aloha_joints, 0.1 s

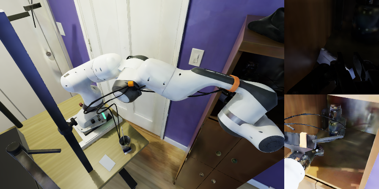R joints -79 59 16 -50 57 90 72, 619 472 323, -47 83 -31, 87 50 0, 25. Camera 661 -224 811, -53 52 -67, 70 71 0
[-1.385, 1.028, 0.279, -0.875, 0.993, 1.567, 1.253, 0.28]

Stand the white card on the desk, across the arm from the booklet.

[-1.386, 1.023, 0.278, -0.889, 0.994, 1.572, 1.249, 0.28]
